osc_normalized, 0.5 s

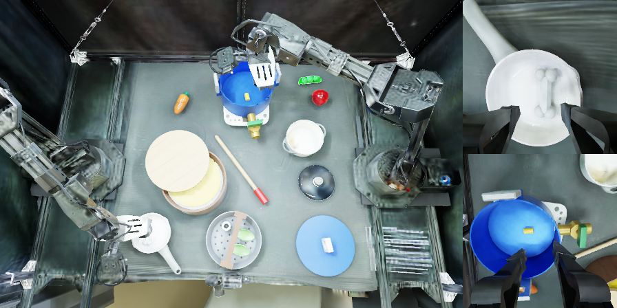R 233 -61 189, 1 0 -100, -99 -14 -1, 31. L -189 275 54, -13 -25 -96, -11 97 -23, 40. Camera -211 12 924, 29 1 -96, 2 -100 0

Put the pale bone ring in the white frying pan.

[0.326, -0.040, -0.111, 0.000, 0.000, 0.000, -0.02, 0.012, -0.300, 0.152, 0.011, 0.006, 0.337, -0.35]
